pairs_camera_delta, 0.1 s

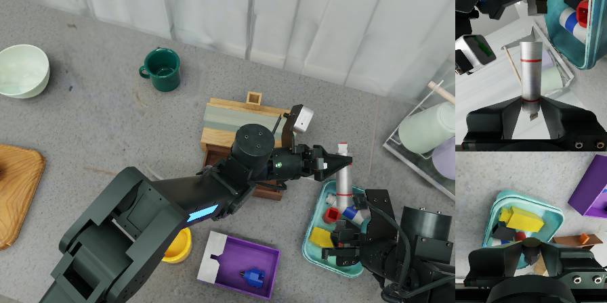R 206 157 698, -32 -6 95, -94 -5 -32, 28. L 205 16 690, 98 -5 17, -18 -4 98, 28. Camera 780, 0 -39 -92

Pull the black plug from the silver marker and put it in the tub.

R: position x=+0 y=+9 z=+0 rotation rx=-0.9 ry=-0.1 rz=+0.1 grip=-28 | L: position x=+0 y=-13 z=-7 rotation rx=+1.5 ry=+0.5 rz=-1.3 grip=-28
